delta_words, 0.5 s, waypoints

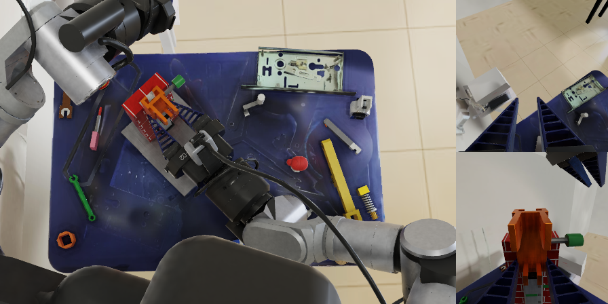R -119 959 252, -71 -1 71, 71 1 71, 38. L -105 856 434, 37 64 68, 87 2 -50, 29. Camera 1166, 0 98 18, 100 0 0

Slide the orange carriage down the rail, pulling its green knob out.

R right 1 down 13 close 38 L right 0 open 1
